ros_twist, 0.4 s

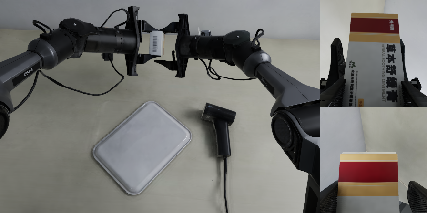R 507 20 186, 36 82 -44, -75 -3 -66, 75. L 478 32 226, 47 -74 -49, 73 2 68, 54. Camera 13 -21 704, 50 4 -87, 9 -100 0

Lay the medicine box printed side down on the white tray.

right_twist: {linear: {x: 0.001, y: 0.000, z: 0.001}, angular: {x: 0.01, y: 0.01, z: 0.00}}
right_gripper: {position: 0.061}
left_twist: {linear: {x: 0.001, y: 0.002, z: 0.000}, angular: {x: 0.00, y: 0.00, z: 0.00}}
left_gripper: {position: 0.049}
